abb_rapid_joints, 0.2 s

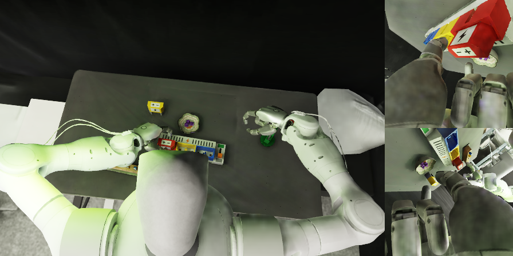R joints 72 -77 8 94 -82 15 28, 423 -262 190, -10 57 -81, -99 -17 0, 20, tips -49 -76 197, -46 -103 196, -29 -73 101, -9 -77 96, 10 -85 87. L joints 107 -51 -45 116 -73 -17 -18, 374 60 119, -7 -45 -89, 99 -15 -1, 52, tips -51 66 198, -50 128 198, -23 80 98, -2 81 92, 15 86 84. Camera 33 -36 1199, 35 -1 -94, 1 -100 1
T_ROB_R: MoveAbsJ [71.6,-76.9,7.8,94.2,-82.5,14.9,27.7], vmax, fine, tool0;
T_ROB_R: g_MoveTo 20.2;
T_ROB_R: Set_thumb [-49.1,-76.0,197.2];
T_ROB_R: Set_index [-45.9,-102.5,195.6];
T_ROB_R: Set_middle [-29.0,-73.3,100.8];
T_ROB_R: Set_ring [-9.0,-76.6,96.0];
T_ROB_R: Set_little [10.5,-84.6,87.1];
T_ROB_L: MoveAbsJ [107.2,-51.2,-45.3,115.7,-73.1,-17.1,-17.8], vmax, fine, tool0;
T_ROB_L: g_MoveTo 52.4;
T_ROB_L: Set_thumb [-51.0,65.5,198.3];
T_ROB_L: Set_index [-49.8,128.3,197.6];
T_ROB_L: Set_middle [-23.1,80.1,98.2];
T_ROB_L: Set_ring [-2.3,81.1,92.5];
T_ROB_L: Set_little [14.9,85.8,83.9];

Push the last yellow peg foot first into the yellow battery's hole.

T_ROB_R: g_MoveTo 21.8;
T_ROB_R: Set_thumb [-48.8,-76.7,196.9];
T_ROB_R: Set_index [-45.7,-101.8,195.3];
T_ROB_L: MoveAbsJ [111.1,-54.1,-45.0,118.4,-71.9,-13.8,-18.1], vmax, fine, tool0;
T_ROB_L: g_MoveTo 52.0;
T_ROB_L: Set_thumb [-51.0,65.6,198.3];
T_ROB_L: Set_index [-49.7,128.2,197.5];
